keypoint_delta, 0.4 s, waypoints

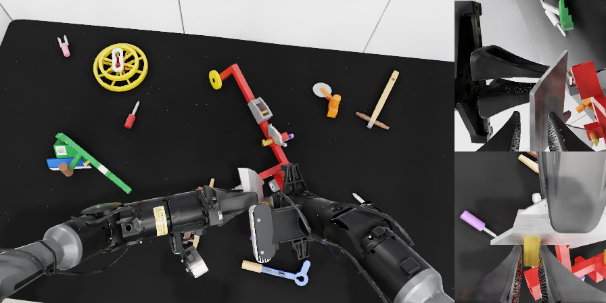R 75 690 174, -38 84 38, -14 -46 88, 12. L 30 663 173, 95 20 24, -29 87 41, 20. Camera 800, 0 93 36, 100 0 0

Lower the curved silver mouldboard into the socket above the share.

R501499500498495512501506491 L500499500505483494494518511
